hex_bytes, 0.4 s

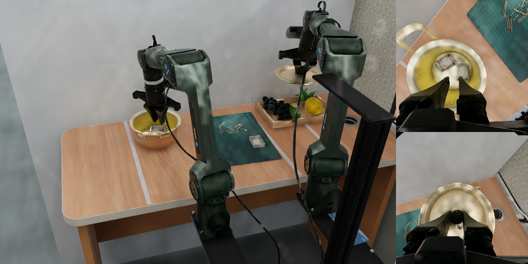R 344 540 1225, 1 88 47, 100 0 -4, 22. L -123 654 1092, 5 99 9, 87 0 -50, 19. Camera 734, 0 54 84, 100 0 0

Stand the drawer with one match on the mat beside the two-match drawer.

800800800800800800E457E57FB8F67727C0842CC9
